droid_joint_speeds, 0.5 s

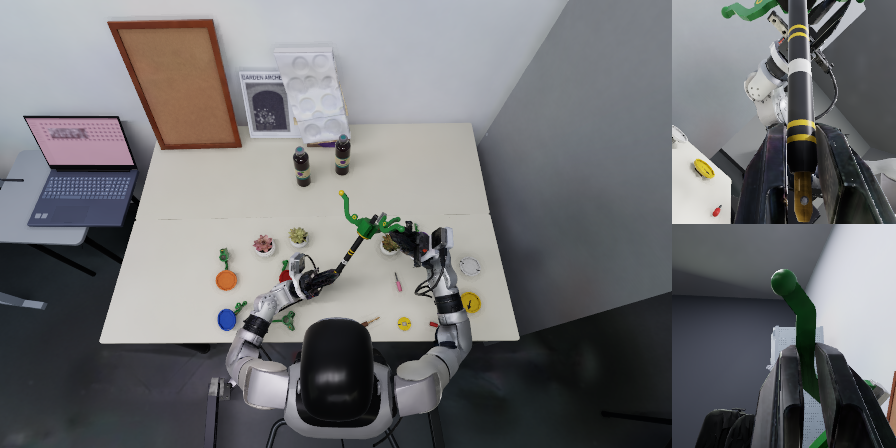R joints -43 -45 12 8 90 -2 62, 307 -105 360, 6 71 70, 100 -9 2, 10. L joints -24 34 -21 2 -89 29 -55, 264 17 188, 20 -83 51, -67 26 69, 15. Camera -9 14 1030, 44 1 -90, 3 -100 1

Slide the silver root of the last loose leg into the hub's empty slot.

[-0.02, 0.04, 0.03, 0.04, 0.01, 0.01, 0.00, 1.00, 0.00, 0.00, 0.00, 0.00, 0.00, 0.00, 0.00, 1.00]
